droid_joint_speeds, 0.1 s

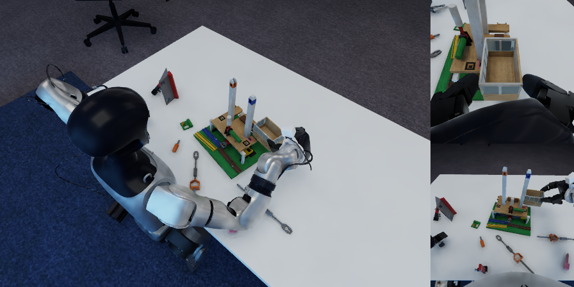R joints -39 -38 3 4 -6 51 28, 394 -169 137, 20 84 -51, 98 -22 3, 53, tips -15 51 131, -17 114 128, -49 43 59. L joints -18 110 -80 -15 40 10 65, 200 300 46, 45 16 -88, 54 -83 13, 17, tips 6 69 125, 7 94 131, 46 40 57. Camera -106 -358 794, 43 39 -81, 67 -74 0

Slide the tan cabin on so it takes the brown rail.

[-0.01, 0.08, 0.06, -0.04, 0.00, 0.09, -0.05, 0.91, 0.000, 0.000, 0.000, 0.000, 0.000, 0.000, 0.000, 0.000, 0.000, 0.00, 0.00, 0.00, 0.00, 0.00, 0.00, 0.00, 0.76, 0.000, 0.000, 0.000, 0.000, 0.000, 0.000, 0.000, 0.000, 0.000]
